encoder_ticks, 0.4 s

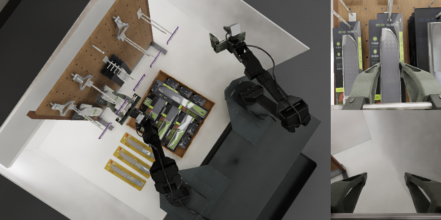R joints -29 -37 60 3 10 3, 288 -433 272, 75 -35 -56, -48 -87 -9, 69. L joints -33 22 27 -29 -82 21, 494 98 358, 89 -1 45, -1 -100 0, 38. Camera 251 54 1436, 3 -4 -100, -82 -57 0
1713,1624,2732,2077,2159,2080,69,1673,2302,2352,1721,1120,2287,38

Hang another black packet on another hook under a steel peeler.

1713,1624,2732,2077,2159,2080,69,1697,2343,2280,1739,1143,2283,0
